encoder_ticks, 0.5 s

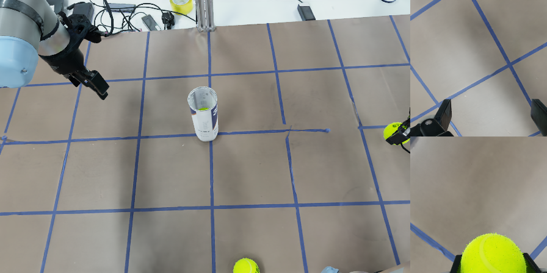R joints 55 -73 115 -134 -90 105, 499 -553 59, 0 0 -100, -65 76 0, 66. L joints -84 -103 -92 -74 90 36, 587 299 233, 0 -1 -100, -49 -87 0, 87. Camera 187 -29 799, 41 5 -91, -2 -100 -6
2679,1217,3362,527,1023,3247,66,1092,876,998,1211,3072,2456,87

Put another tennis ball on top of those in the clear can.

2893,1248,3176,683,1019,3461,26,1092,876,998,1211,3072,2456,88
